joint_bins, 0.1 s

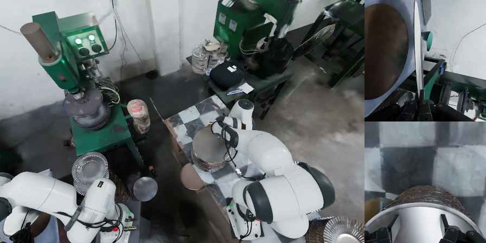R joints -19 -23 28 -158 22 137 56, 373 -293 149, 1 7 -100, -91 -41 -4, 65. L joints 70 42 57 -132 -77 71 71, -19 765 95, 93 15 -33, 30 19 93, 2. Camera -123 -8 1211, 51 -3 -86, -6 -100 0

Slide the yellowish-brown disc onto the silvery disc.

126 128 130 128 129 128 127 184 128 128 128 128 128 128 128 0
